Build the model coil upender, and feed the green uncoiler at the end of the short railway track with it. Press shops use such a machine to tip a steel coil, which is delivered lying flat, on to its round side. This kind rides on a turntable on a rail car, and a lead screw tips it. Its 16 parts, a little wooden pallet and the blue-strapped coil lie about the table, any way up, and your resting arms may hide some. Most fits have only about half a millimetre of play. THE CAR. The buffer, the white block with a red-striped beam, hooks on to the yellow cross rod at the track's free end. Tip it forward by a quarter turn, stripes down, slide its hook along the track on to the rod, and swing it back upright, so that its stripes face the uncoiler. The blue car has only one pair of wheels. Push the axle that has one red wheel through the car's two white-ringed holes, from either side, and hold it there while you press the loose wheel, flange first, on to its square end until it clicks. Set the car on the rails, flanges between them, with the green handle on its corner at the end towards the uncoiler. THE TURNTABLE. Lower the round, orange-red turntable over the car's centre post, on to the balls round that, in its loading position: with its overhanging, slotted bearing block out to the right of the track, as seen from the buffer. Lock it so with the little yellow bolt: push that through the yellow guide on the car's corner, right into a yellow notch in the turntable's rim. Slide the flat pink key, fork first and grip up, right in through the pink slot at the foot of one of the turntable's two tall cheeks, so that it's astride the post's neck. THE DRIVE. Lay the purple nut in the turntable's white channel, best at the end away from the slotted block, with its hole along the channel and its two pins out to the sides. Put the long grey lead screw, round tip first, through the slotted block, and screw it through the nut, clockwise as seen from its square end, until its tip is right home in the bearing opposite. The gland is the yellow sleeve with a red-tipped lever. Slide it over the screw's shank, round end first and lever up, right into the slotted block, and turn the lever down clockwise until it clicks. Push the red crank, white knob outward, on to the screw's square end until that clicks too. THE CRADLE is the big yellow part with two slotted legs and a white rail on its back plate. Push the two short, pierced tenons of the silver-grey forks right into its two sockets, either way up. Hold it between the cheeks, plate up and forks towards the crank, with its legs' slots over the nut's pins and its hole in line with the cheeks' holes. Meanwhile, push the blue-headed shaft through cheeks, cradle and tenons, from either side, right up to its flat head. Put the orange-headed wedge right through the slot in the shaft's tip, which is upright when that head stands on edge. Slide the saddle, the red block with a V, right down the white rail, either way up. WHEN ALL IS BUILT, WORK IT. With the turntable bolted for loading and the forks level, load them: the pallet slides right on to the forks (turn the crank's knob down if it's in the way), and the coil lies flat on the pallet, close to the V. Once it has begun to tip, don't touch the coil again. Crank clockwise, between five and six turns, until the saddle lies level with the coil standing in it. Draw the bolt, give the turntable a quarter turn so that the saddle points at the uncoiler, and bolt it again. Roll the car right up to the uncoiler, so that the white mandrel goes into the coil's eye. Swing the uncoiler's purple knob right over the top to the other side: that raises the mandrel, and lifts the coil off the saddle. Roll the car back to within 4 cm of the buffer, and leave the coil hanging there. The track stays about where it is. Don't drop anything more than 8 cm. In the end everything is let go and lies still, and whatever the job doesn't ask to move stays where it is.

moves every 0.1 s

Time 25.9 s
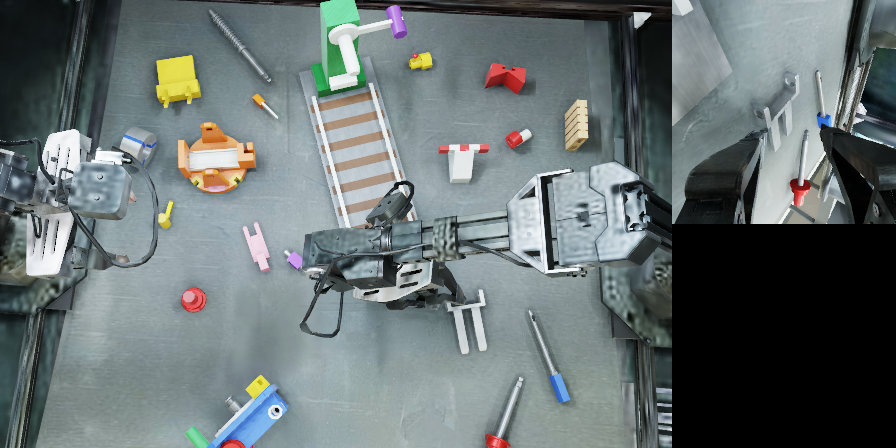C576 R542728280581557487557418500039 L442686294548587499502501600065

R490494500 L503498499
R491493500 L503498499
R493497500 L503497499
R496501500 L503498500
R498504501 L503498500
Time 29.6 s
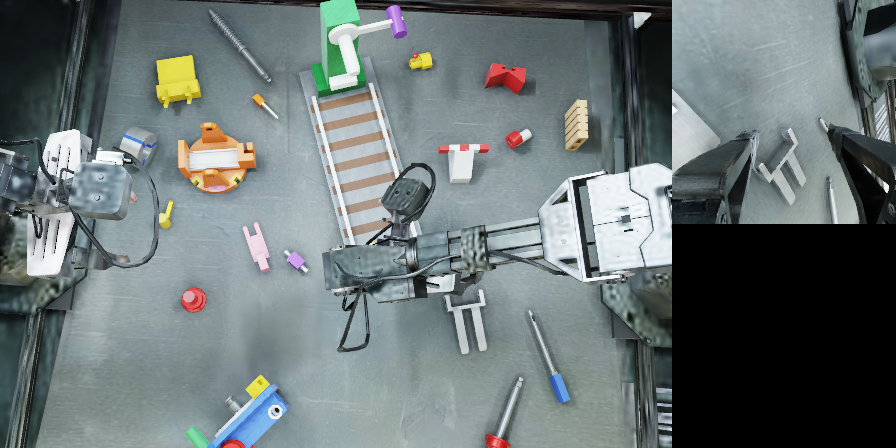C576 R547726292577561518564429469052 L442686294548587499502500600065

R509504523519492508500 L502498499
R509504524519492508500 L502498500
R508502524519491508500 L502498499
R507502524518490508500 L502498500
R505501524517488509500 L502498499
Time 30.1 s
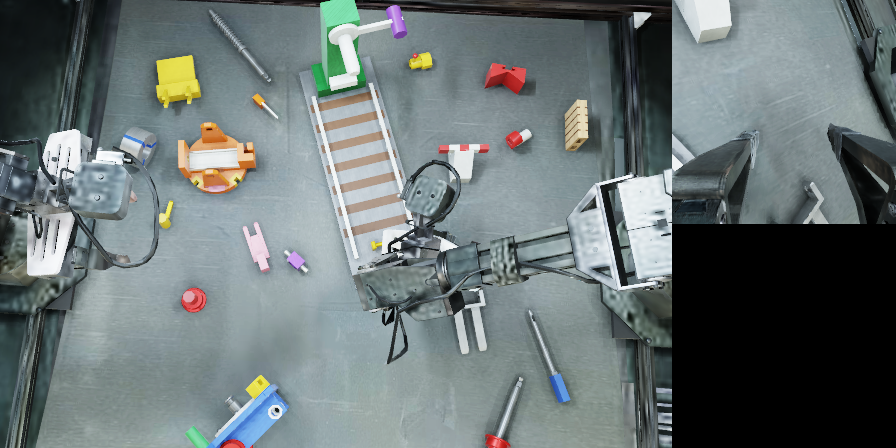C576 R551728302566561543575448459052 L442686294549587499502500600065

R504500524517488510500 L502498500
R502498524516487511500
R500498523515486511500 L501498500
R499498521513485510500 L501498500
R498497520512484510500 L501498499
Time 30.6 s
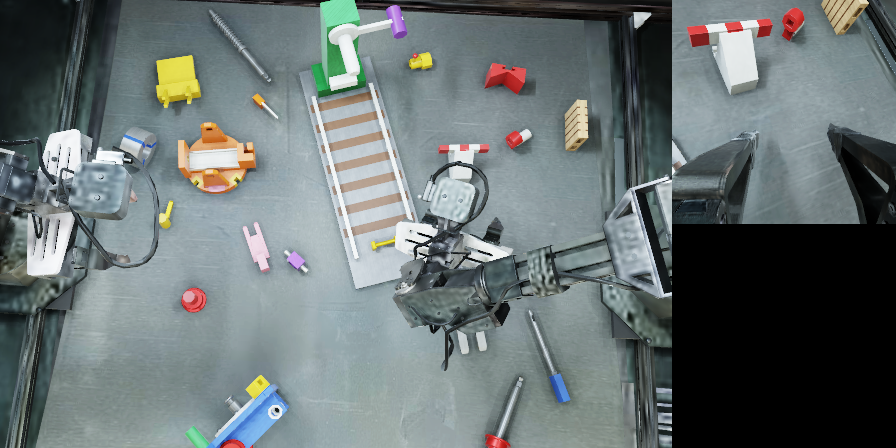C576 R551727312547557567589471464052 L442686294549587499502500600065

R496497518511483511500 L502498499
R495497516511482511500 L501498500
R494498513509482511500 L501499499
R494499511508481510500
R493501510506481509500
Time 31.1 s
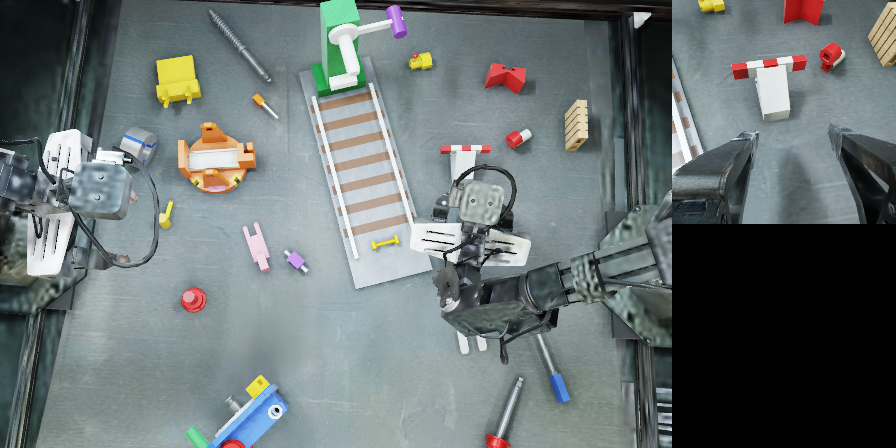C576 R549725319518552583598492483052 L443686294549587499502500600065

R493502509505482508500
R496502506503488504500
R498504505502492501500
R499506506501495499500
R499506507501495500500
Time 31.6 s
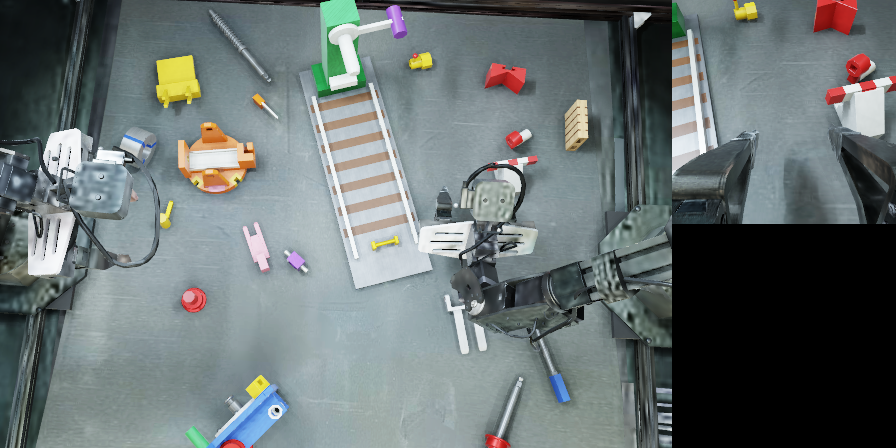C576 R547726322503550586600500497052 L443686294549587499502500600065

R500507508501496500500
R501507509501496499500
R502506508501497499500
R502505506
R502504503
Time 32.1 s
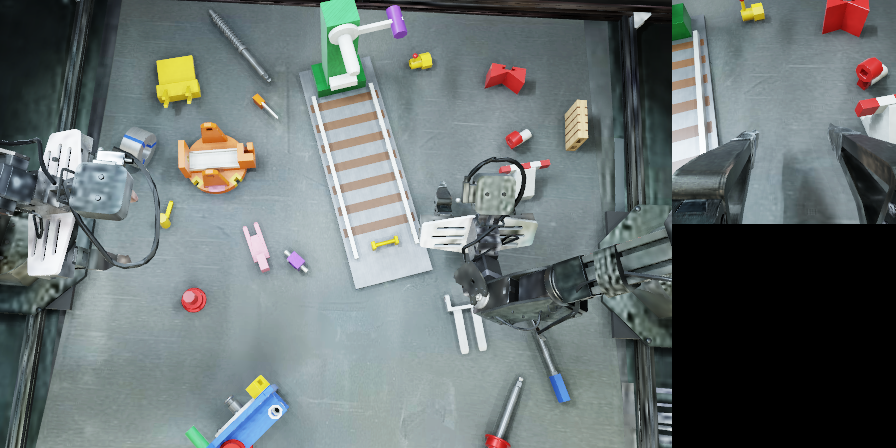C576 R547727324499550587600502500052 L443686294549587499502500600065

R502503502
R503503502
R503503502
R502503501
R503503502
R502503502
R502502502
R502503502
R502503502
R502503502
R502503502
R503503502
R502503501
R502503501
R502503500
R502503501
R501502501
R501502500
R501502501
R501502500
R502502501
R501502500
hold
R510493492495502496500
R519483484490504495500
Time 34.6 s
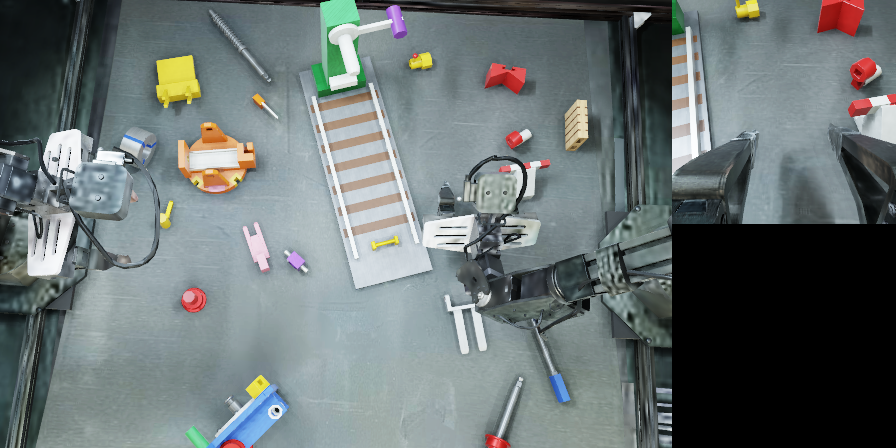C576 R549726323501553585600499499052 L443686294549587499502500600065

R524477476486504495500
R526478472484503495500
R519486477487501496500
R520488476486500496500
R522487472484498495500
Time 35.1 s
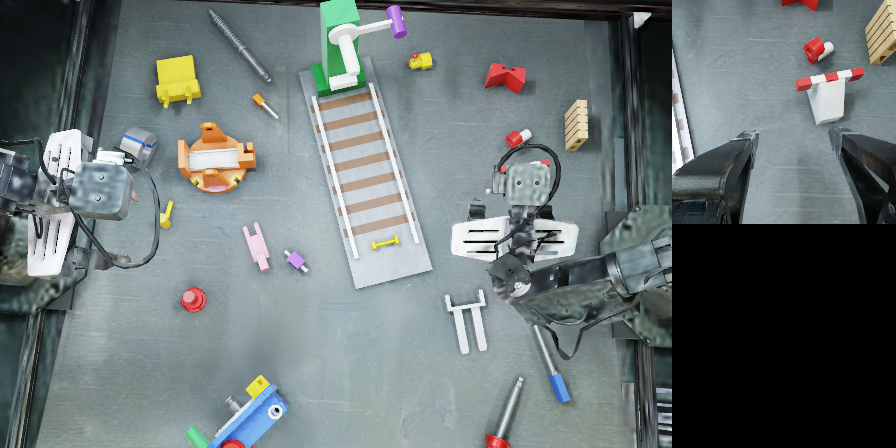C576 R558718313508570571600492497052 L443686294549587499502500600065

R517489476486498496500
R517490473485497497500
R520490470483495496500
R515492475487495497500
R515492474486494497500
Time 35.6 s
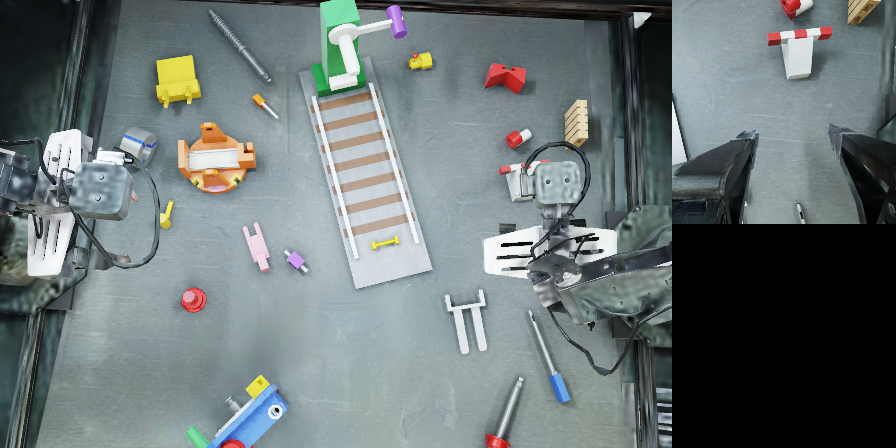C576 R566713303508583554599488504052 L443686294549587499502500600065

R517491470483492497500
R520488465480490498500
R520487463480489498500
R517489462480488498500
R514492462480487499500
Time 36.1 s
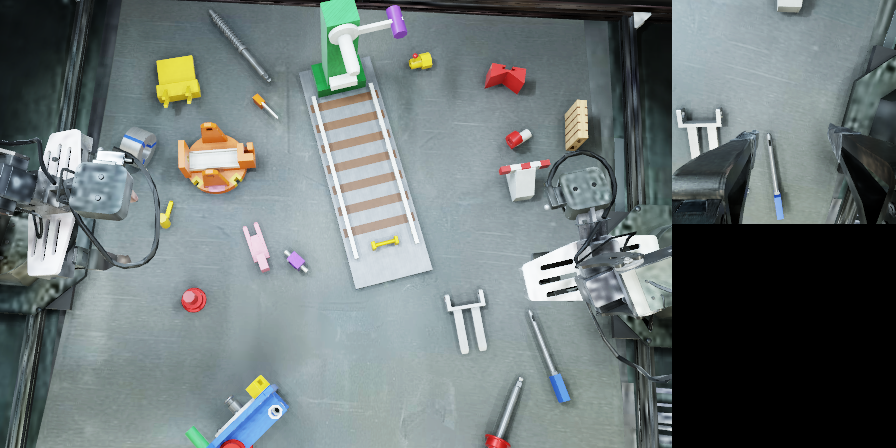C576 R574708288503596529597490521052 L443686294549587499502500600065

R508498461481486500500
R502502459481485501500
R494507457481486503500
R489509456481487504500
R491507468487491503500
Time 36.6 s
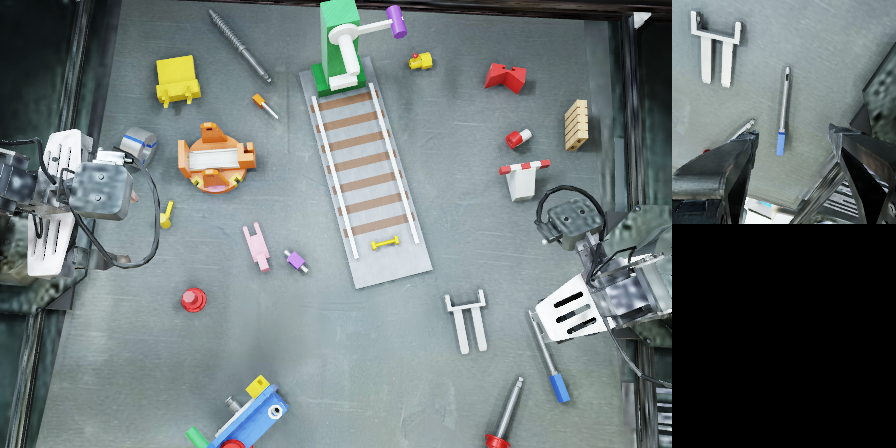C576 R573709272495600502592504540052 L443686294549587499502500600065

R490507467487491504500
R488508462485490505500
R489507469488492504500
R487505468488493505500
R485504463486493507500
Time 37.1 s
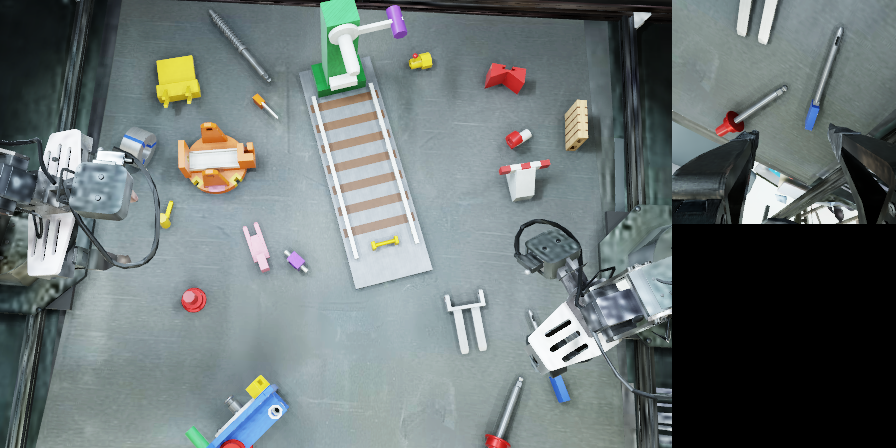C576 R568711260488598482586519547052 L443686294549587499502500600065

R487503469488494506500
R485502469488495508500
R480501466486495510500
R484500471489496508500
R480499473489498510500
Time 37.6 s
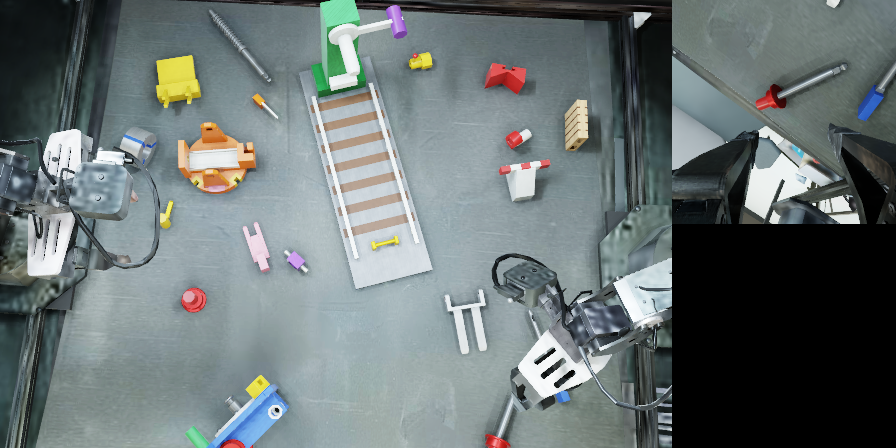C576 R561711248477591464579539547052 L443686294549587499502500600065

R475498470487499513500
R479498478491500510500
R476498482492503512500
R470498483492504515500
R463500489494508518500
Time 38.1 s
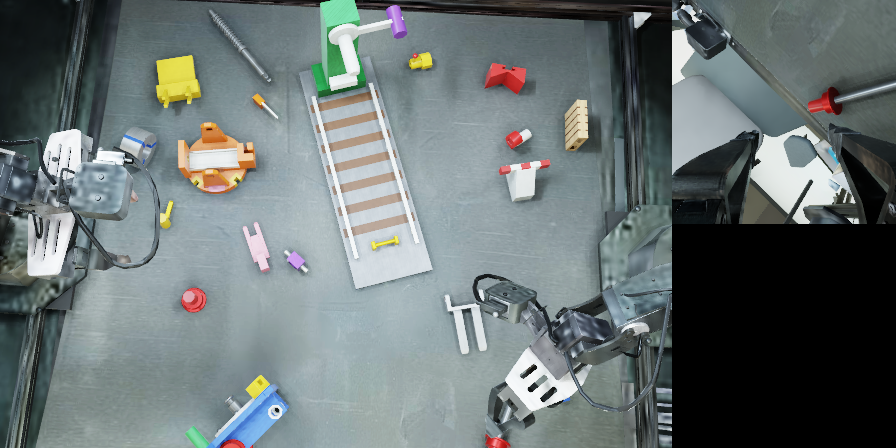C576 R550710240458578454571560538052 L443686294549587499502500600065

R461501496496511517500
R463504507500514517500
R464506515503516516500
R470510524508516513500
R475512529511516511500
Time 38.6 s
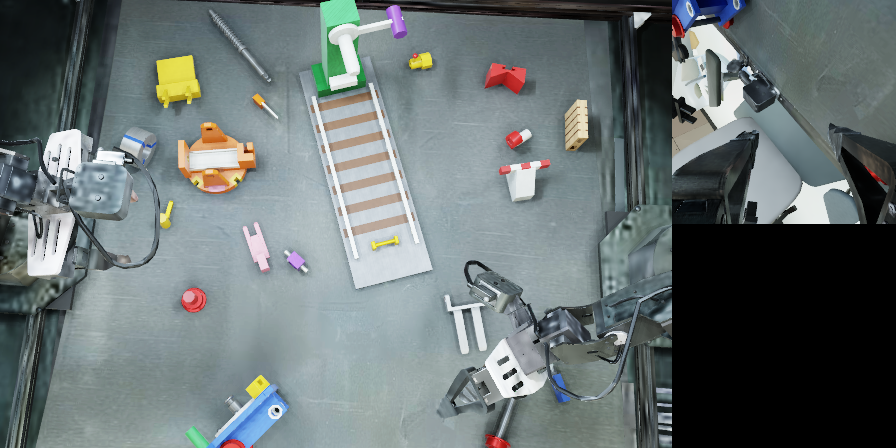C576 R535712247432567469561575526052 L443686294549587499502500600065

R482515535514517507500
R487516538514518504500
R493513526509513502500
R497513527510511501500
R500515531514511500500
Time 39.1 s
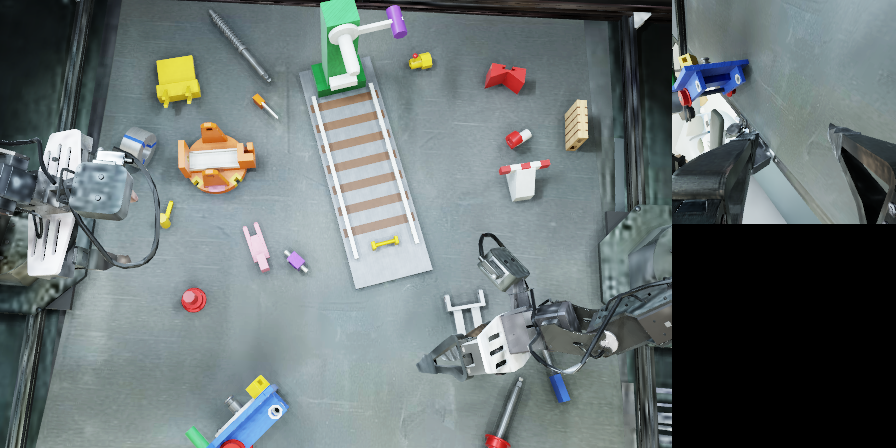C576 R531717261424565496562574525052 L443686294549587499502500600065

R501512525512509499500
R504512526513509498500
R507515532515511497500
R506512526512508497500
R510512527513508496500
